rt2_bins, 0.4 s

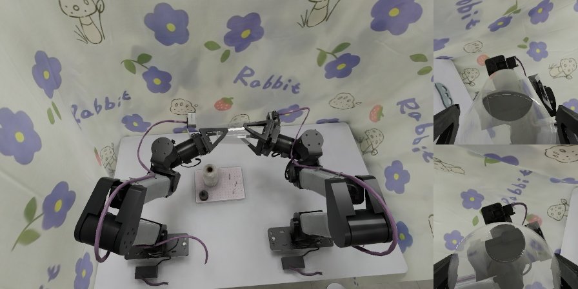R 269 -67 267, 39 92 9, 15 3 -99, 73. L 267 4 269, 37 -92 13, -44 -5 90, 80. Camera -149 37 898, 52 -2 -86, -6 -100 -1

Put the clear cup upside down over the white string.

0 128 128 128 128 128 128 54 128 128 128 128 127 128 53
